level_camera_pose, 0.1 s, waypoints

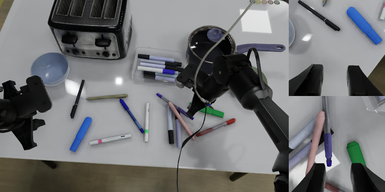R 158 597 255, -14 99 5, 64 5 77, 27. L -274 508 181, 4 95 31, 38 27 -89, 25. Camera 692, 0 91 42, 100 0 0
R539649314486599505564505577027 L432627295504595531538527411025

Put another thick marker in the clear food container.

R533649300492600501586506550027 L432627295504595531538527411026
